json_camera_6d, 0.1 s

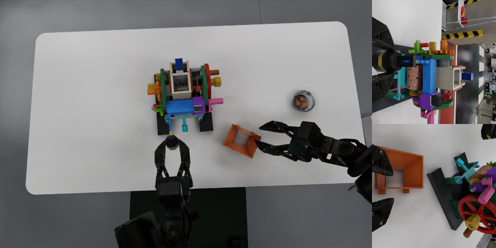R 234 35 788, -64 -17 75, 42 -89 16, 38. L -40 55 716, -7 -81 58, 100 -9 0, 36. Camera 867, -1 -17 -99
{"right": {"position": [0.234, 0.035, 0.788], "rotation": [-0.643, -0.415, -0.644, 0.419, -0.894, 0.158], "gripper": 0.038}, "left": {"position": [-0.040, 0.055, 0.716], "rotation": [-0.052, -0.582, -0.811, 0.996, -0.089, 0.000], "gripper": 0.036}}

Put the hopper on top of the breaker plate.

{"right": {"position": [0.231, 0.033, 0.792], "rotation": [-0.642, -0.412, -0.646, 0.419, -0.895, 0.154], "gripper": 0.037}, "left": {"position": [-0.040, 0.055, 0.716], "rotation": [-0.053, -0.583, -0.811, 0.996, -0.089, -0.001], "gripper": 0.023}}
